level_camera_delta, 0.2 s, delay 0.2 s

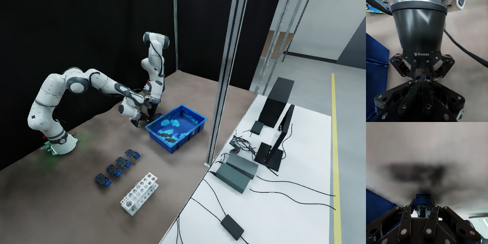R -290 996 1140, 53 72 45, -65 0 76, 49. L -299 973 1135, -28 93 -24, -66 -1 75, 0. Camera 1020, 0 67 75, 100 0 0

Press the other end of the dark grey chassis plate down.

R500499502500500500460 L500502498500501500501
